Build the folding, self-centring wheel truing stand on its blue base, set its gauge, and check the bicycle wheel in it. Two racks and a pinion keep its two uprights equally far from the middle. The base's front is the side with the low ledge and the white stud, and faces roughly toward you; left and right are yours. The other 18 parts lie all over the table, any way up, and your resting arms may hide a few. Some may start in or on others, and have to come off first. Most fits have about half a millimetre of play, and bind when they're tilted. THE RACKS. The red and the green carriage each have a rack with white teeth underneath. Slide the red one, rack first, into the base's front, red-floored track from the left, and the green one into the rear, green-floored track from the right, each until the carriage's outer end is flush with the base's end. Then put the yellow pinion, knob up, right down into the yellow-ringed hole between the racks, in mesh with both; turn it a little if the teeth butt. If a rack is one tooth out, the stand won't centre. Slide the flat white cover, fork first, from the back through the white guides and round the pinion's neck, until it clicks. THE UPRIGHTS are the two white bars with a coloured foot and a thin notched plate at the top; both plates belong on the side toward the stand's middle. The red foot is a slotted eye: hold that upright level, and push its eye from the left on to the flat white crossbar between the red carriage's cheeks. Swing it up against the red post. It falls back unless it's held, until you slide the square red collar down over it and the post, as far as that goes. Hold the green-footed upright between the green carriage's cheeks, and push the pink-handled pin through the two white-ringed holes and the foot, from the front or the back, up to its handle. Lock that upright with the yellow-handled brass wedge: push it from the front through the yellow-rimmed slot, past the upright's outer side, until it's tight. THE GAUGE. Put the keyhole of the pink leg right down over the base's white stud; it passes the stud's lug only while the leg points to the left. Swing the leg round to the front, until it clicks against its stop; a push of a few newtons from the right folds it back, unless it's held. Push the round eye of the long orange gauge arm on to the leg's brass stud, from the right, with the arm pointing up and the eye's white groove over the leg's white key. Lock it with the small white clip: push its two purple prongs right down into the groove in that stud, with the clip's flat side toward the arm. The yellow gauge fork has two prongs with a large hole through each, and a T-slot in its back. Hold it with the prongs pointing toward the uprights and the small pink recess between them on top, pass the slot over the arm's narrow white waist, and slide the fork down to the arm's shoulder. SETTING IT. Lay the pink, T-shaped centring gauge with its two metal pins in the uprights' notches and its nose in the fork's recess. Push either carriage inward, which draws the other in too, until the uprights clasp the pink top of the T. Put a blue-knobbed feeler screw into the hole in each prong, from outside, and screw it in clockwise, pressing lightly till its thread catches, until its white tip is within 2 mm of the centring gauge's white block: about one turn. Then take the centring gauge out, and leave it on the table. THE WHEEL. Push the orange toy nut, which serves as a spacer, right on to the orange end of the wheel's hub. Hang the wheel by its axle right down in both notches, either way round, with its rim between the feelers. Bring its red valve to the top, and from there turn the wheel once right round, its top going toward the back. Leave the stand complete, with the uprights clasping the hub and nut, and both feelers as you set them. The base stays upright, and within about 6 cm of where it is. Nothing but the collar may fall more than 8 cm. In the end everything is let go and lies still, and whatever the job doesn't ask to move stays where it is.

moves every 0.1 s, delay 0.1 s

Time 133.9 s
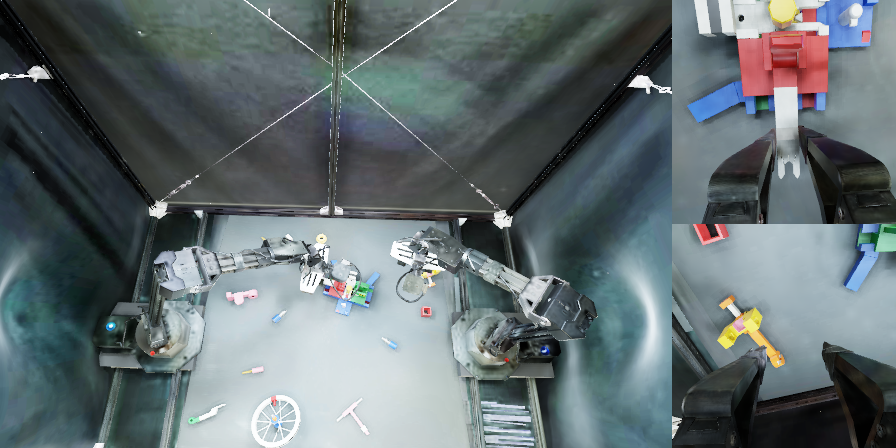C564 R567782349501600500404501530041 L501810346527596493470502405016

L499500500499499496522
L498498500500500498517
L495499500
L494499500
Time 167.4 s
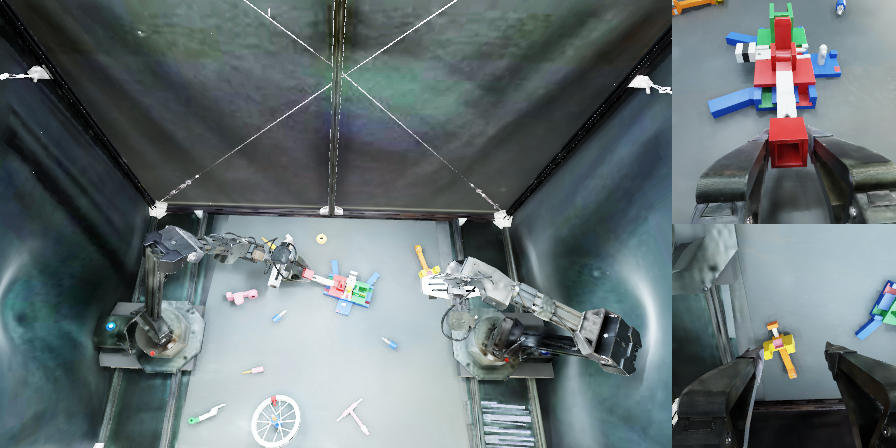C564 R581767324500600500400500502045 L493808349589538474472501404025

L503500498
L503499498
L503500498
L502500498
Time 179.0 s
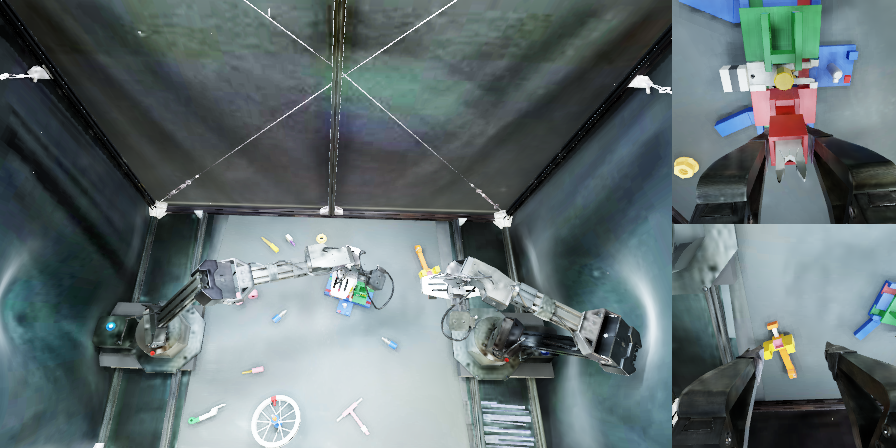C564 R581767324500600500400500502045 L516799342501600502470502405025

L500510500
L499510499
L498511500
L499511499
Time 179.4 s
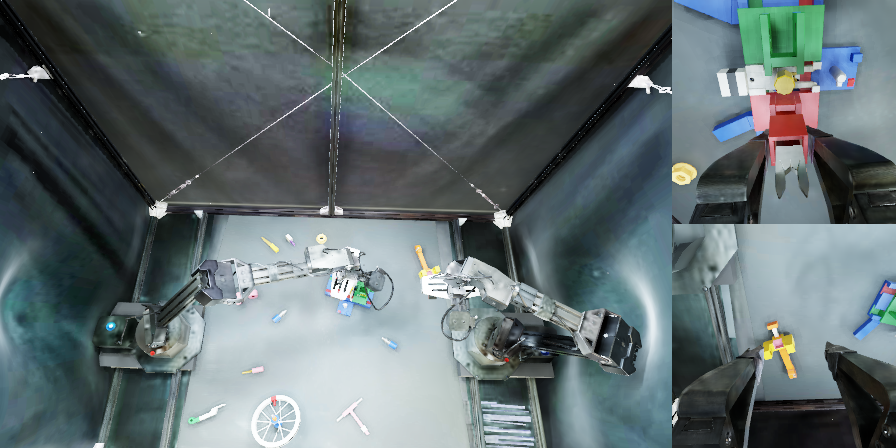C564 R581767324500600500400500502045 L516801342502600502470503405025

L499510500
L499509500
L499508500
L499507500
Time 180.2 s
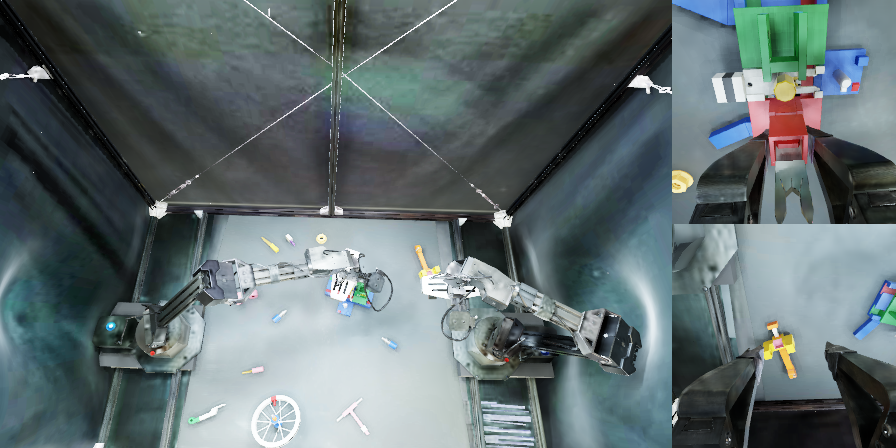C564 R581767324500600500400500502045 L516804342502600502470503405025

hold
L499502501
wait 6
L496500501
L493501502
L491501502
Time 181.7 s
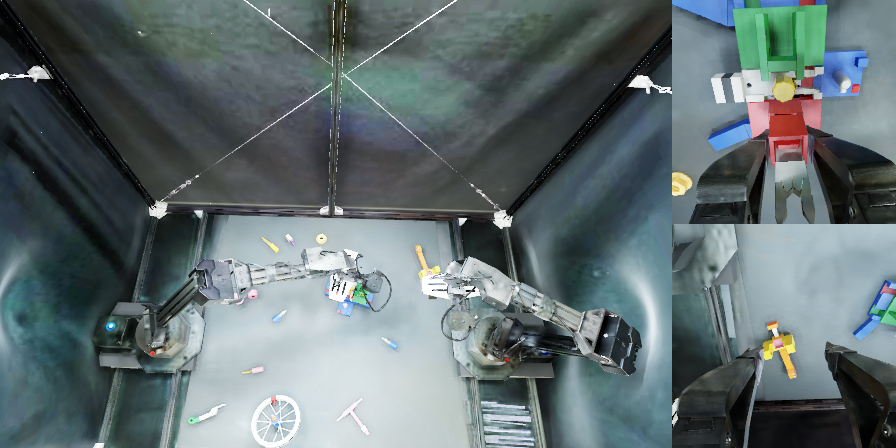C564 R581767324500600500400500502045 L516804341505600503470504405025

L486500506499500504490
L488500507499500503490
L488500506499500504490
L488501507500499504490
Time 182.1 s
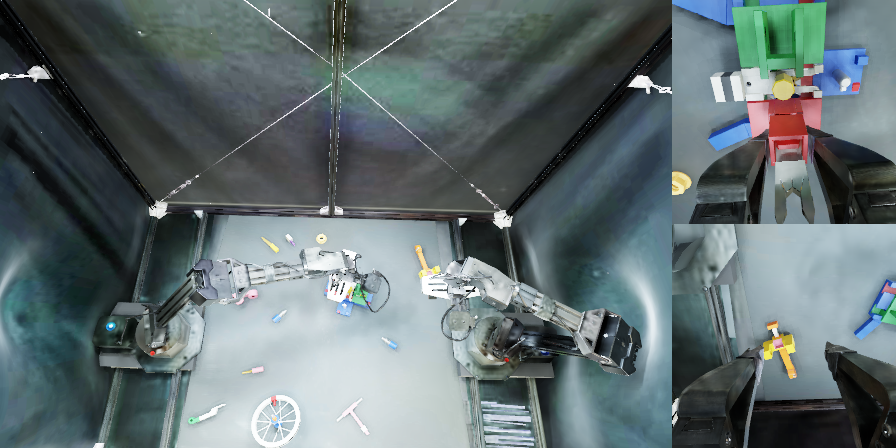C564 R581767324500600500400500502045 L515804341506600503469504405025

L488501506500499504490
L489500506500499503490
L490501506499499503490
L491501506
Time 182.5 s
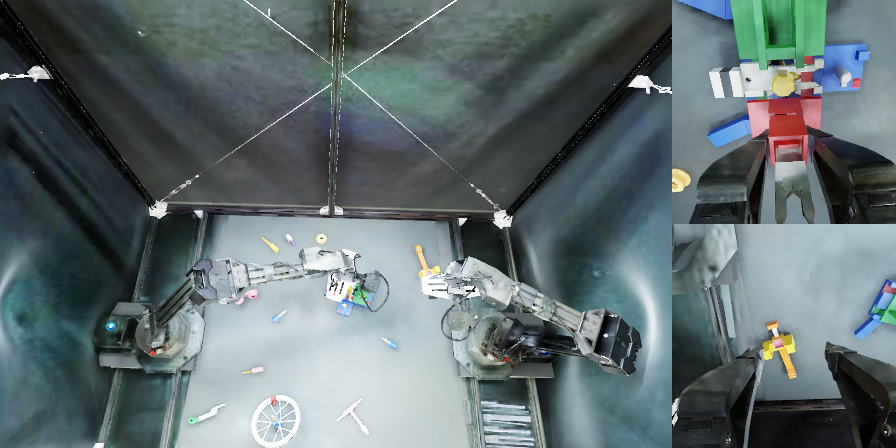C564 R581767324500600500400500502045 L514804342505600503469504405025

L492500506
L492501505
L495501504
L495501503
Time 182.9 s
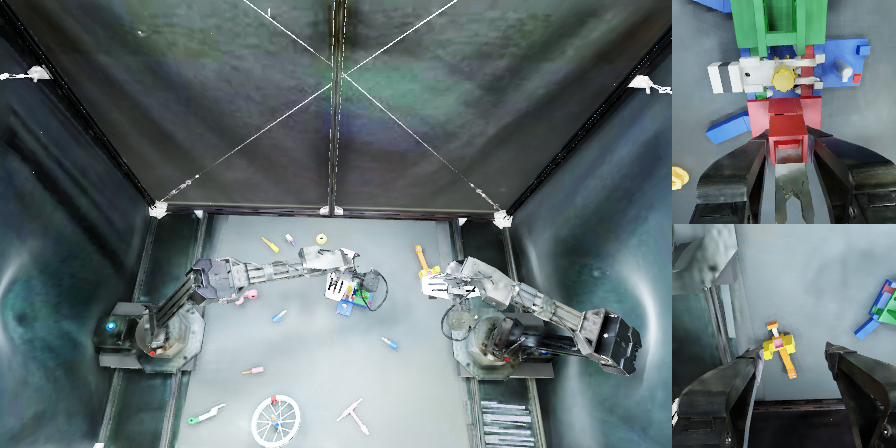C564 R581767324500600500400500502045 L513804342503600502469503405025

L497500503
L497500503
L497501503
L499500502
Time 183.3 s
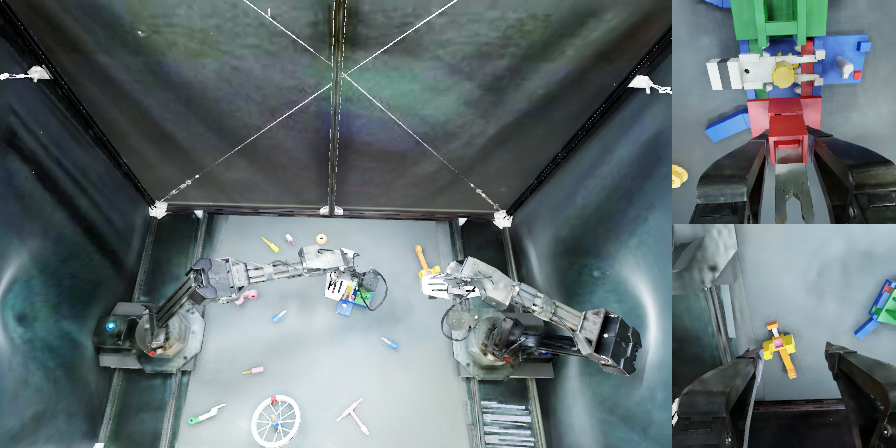C564 R581767324500600500400500502045 L512805342502600502470502405025

hold
L499500502
hold
hold
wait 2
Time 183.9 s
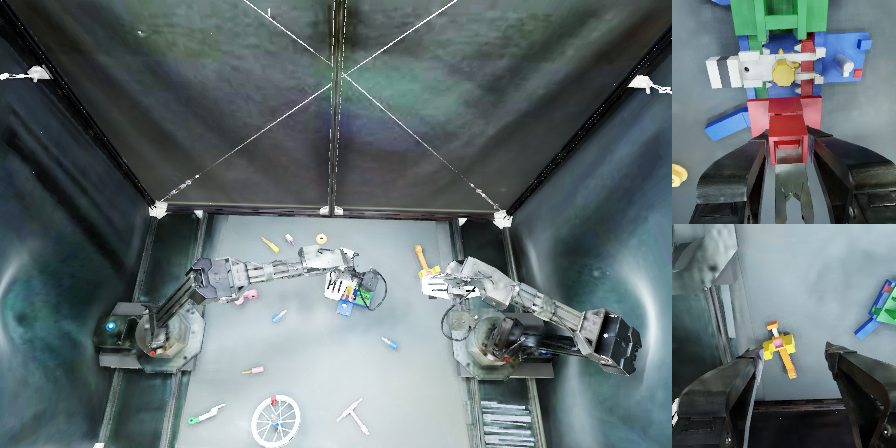C564 R581767324500600500400500502045 L512805342502600502470502405025

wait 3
L500500501500500499522
L500501501501500500522
L501500501500500499518
L503498501
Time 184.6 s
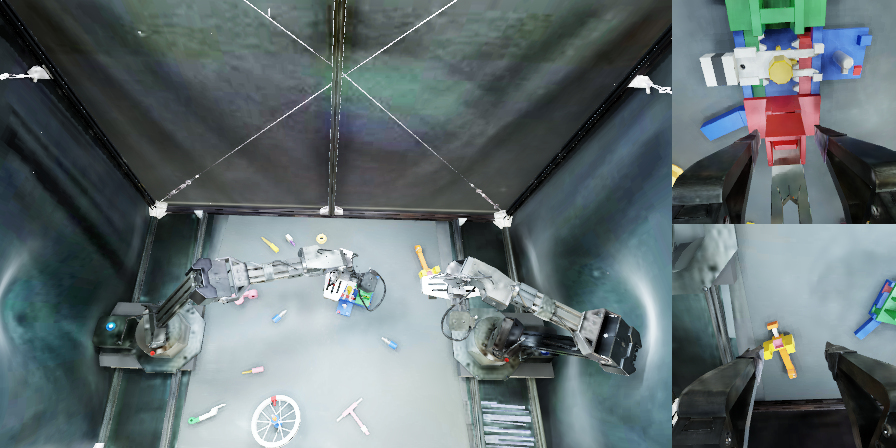C564 R581767324500600500400500502045 L511805342501600501469502405045

L503497501
L502498501
L501498501
L502491501
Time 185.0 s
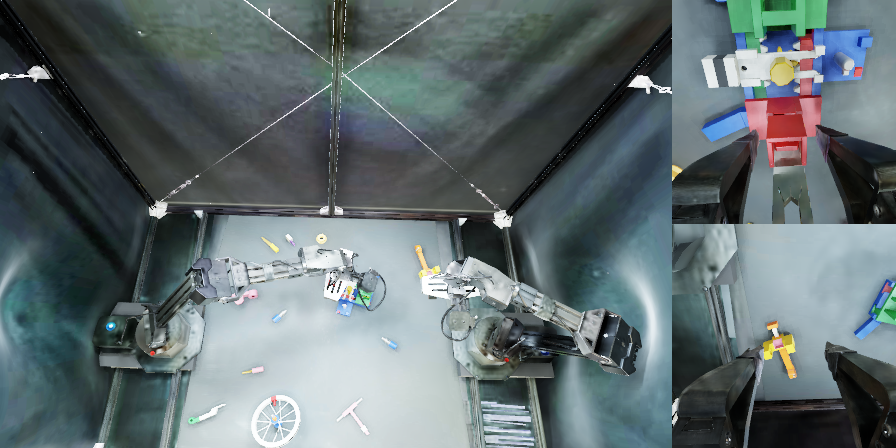C564 R581767324500600500400500502045 L511805342502600502469502405045

L501486500
L501475501
L502463502
L504455502
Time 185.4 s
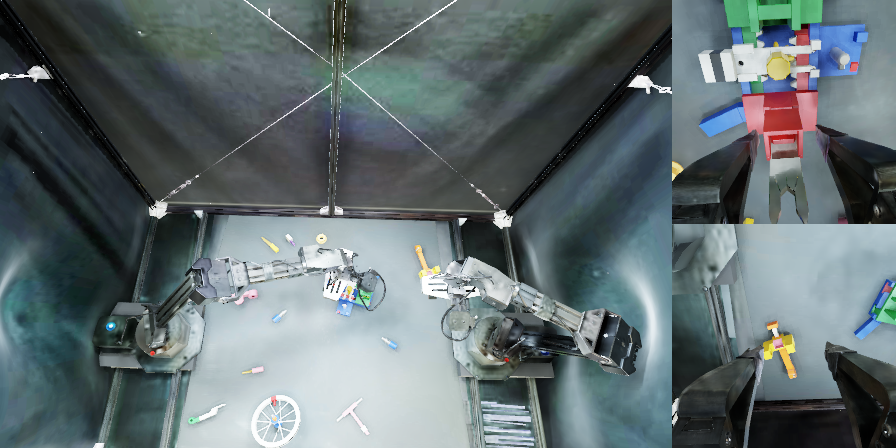C564 R581767324500600500400500502045 L510802342500600501469501405045

L504454502
L500461498501498498500
L497468495501496498500
L490475487501494498500
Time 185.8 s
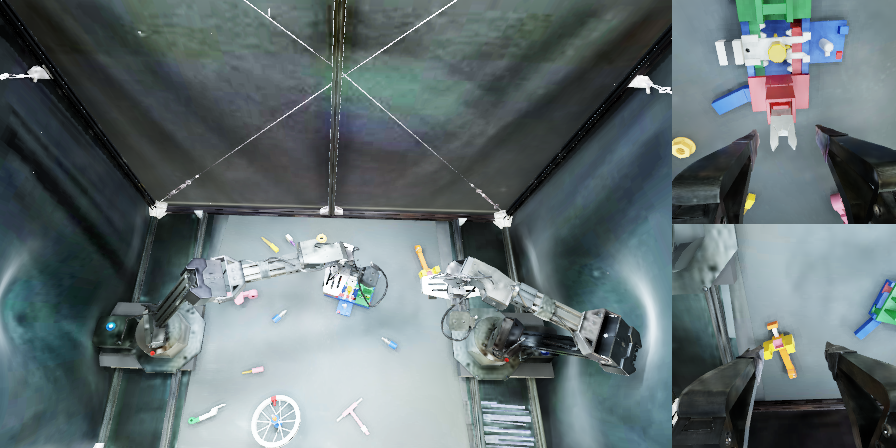C564 R581767324500600500400500502045 L510791342500600501471501404045

L483480480501493498500
L477486471501493498500
L475490466501494499500
L477492469500495499500
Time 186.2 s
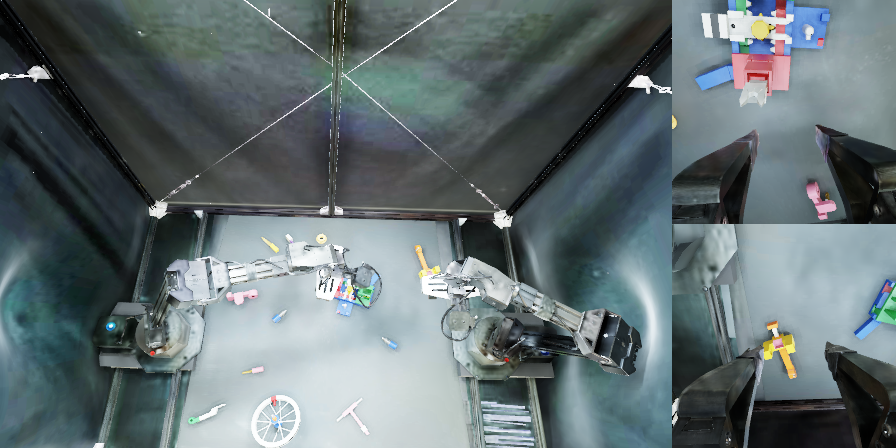C564 R581767324500600500400500502045 L502787335501600502481502402045

L476496470500496499495
L473499469500495499495
L473499468500495499500
L472500466500496500500
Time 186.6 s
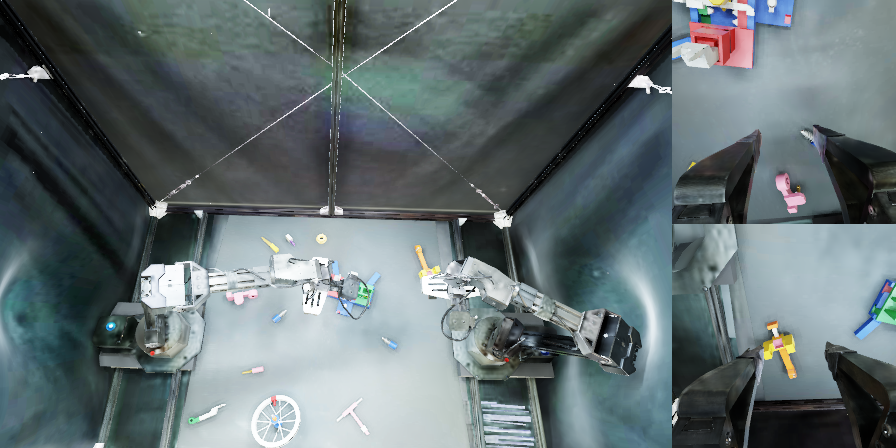C564 R581767324500600500400500502045 L493786325501600501487502401041

L472501466501496500500
L472501468501496499500
L471503468500496500500
L471504468500496500500
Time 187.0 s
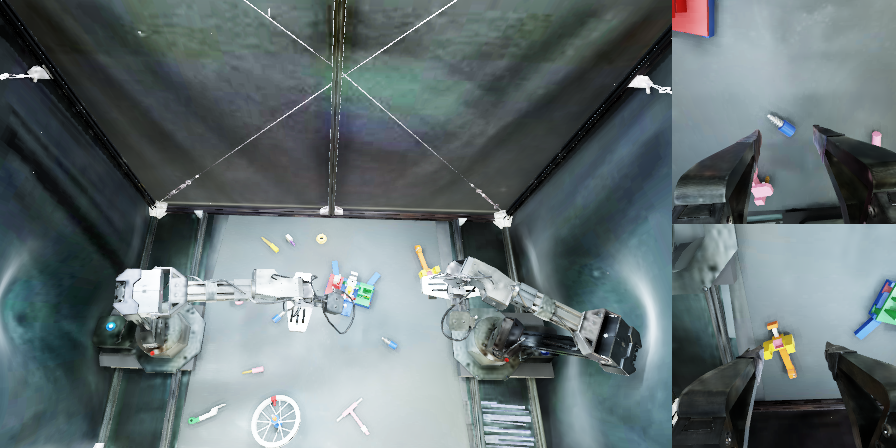C564 R581767324500600500400500502045 L483787315501600502493502400041

L471505469500496500500
L471506468500496500500
L471506468500496501500
L472506468500497501500
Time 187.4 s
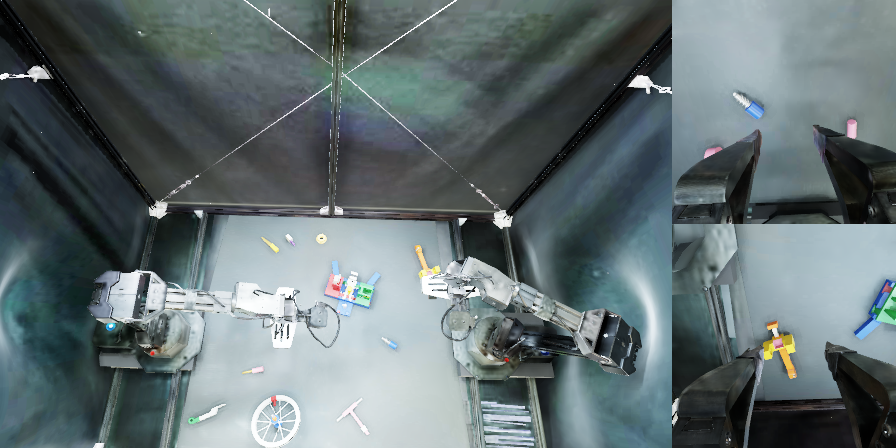C564 R581767324500600500400500502045 L475788306502600501499501400041

L471507468500497501500
L470507468500496501500
L470507469501496501500
L470508470501497501500
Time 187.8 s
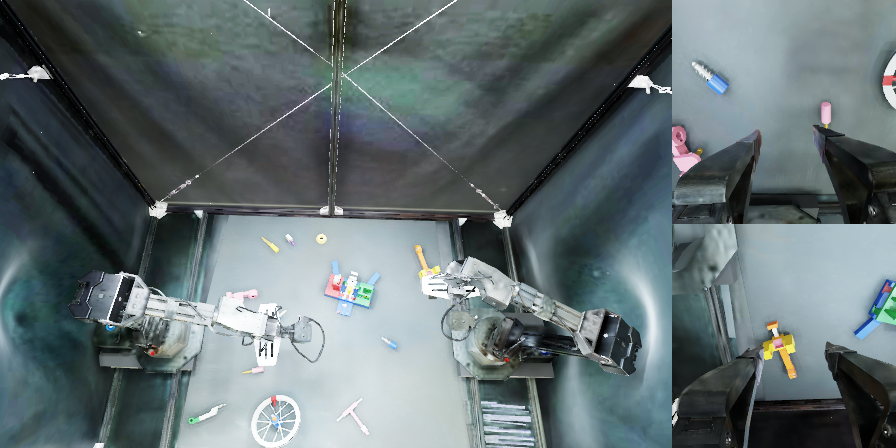C564 R581767324500600500400500502045 L463789294502600501506501400041

L469509469501497501500
L470509471501497501500
L470509470500497501500
L469510471501497501500
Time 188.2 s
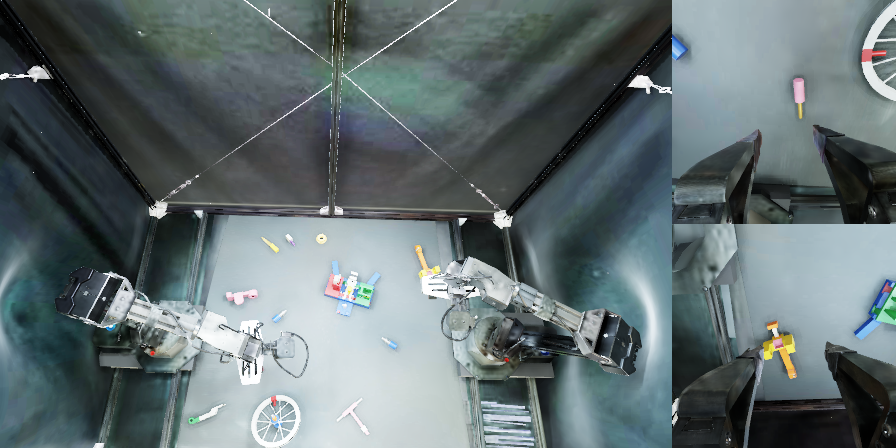C564 R581767324500600500400500502045 L453791284502600501511501401041

L470510471501497502500
L469511471501497502500
L468511471501497502500
L470510471501497501500
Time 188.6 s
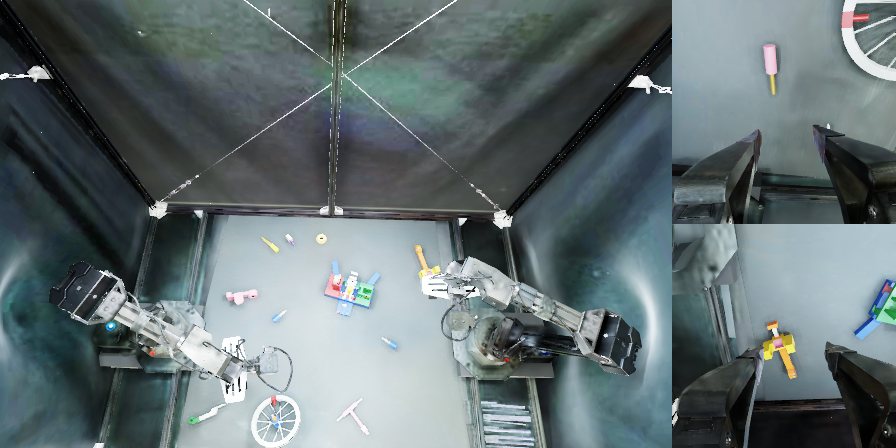C564 R581767324500600500400500502045 L443793274502600500517500401041

L469511471501496501500
L469512472501496501500
L469513473502497502500
L469514473502496502500
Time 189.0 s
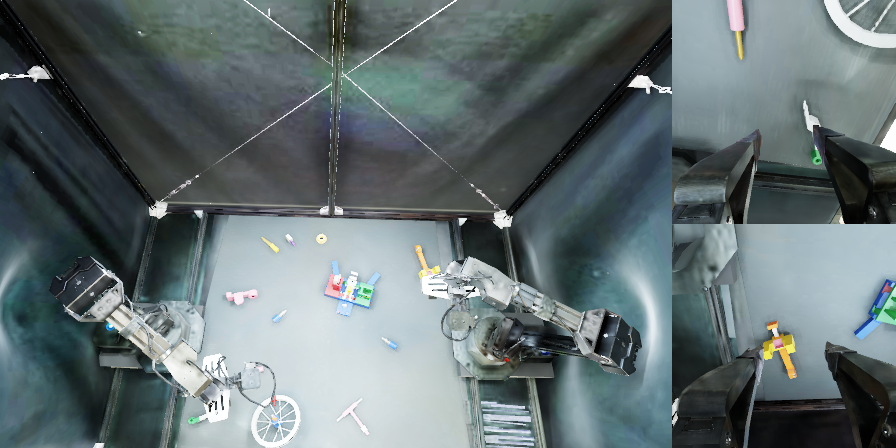C564 R581767324500600500400500502045 L435795265502600500523499403041

L469515474502496502500
L471516477503496502500
L479513485503498502500
L483516490503498502500
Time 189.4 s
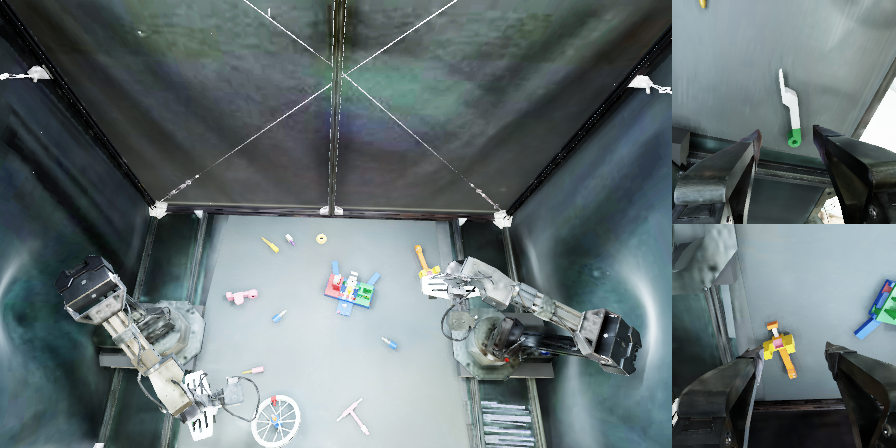C564 R581767324500600500400500502045 L425798254502600499528498404041

L486518492503497502500
L486518492503497502500
L487516494503498502500
L489514496503498501500
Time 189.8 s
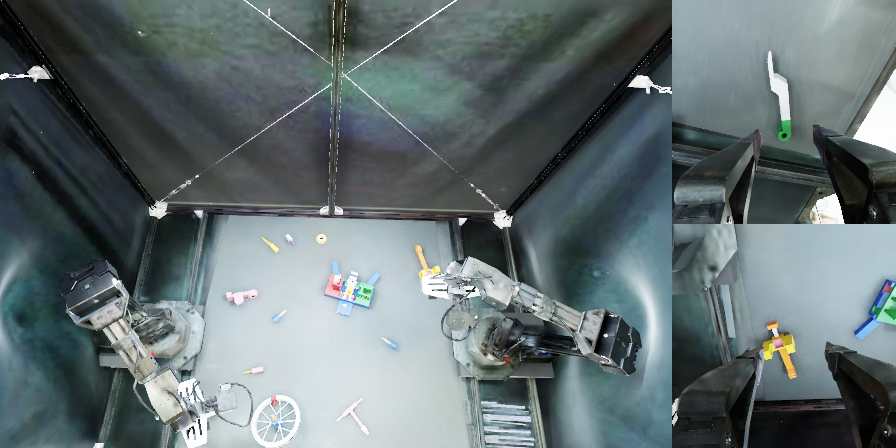C564 R581767324500600500400500502045 L422801251501600498532498405041

L490514498504498501500
L491513498504499502500
L491513499504499502500
L491513498503499502500
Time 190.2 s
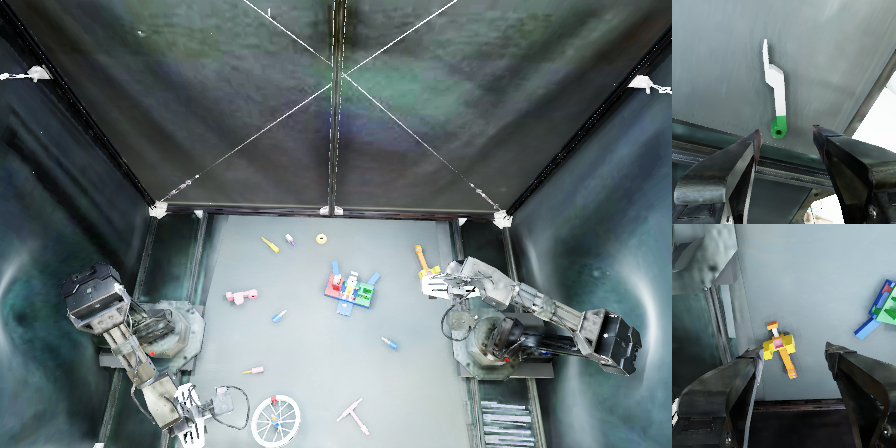C564 R581767324500600500400500502045 L420803249501600499536498407041

L492511499503499501500
L494510501503500501500
L495508503504501501500
L496508504504500501500
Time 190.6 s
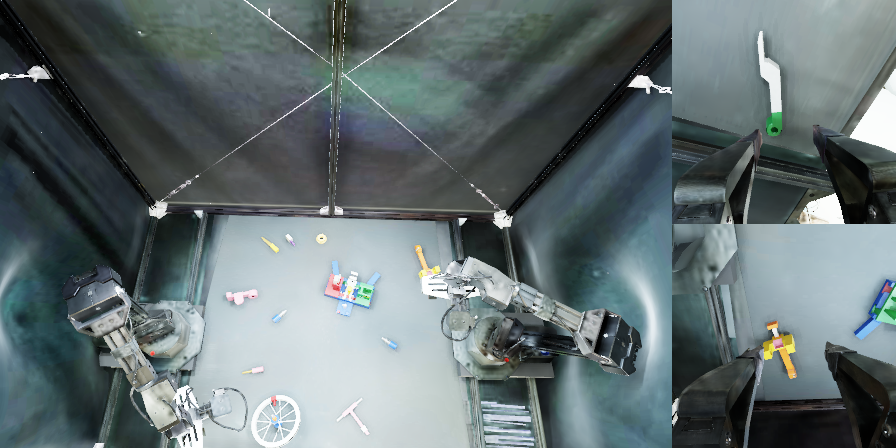C564 R581767324500600500400500502045 L419804247501600498537498407041

L496507504504501501500
L496507504503501501500
L497505503
L498503502
